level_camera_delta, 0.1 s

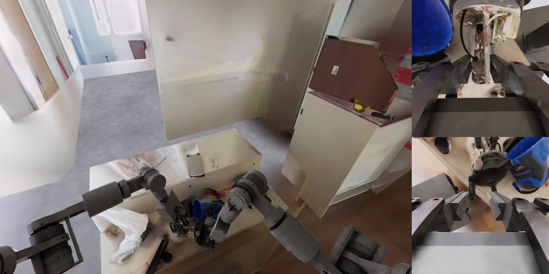R 29 773 375, -18 97 18, 41 -9 91, 38. L -94 855 456, 34 94 -7, -19 0 -98, 30. Base. Camera 899, 0 60 80, 100 0 0

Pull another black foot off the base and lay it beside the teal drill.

R487496487500496498503 L500500500500500500470 B500500500
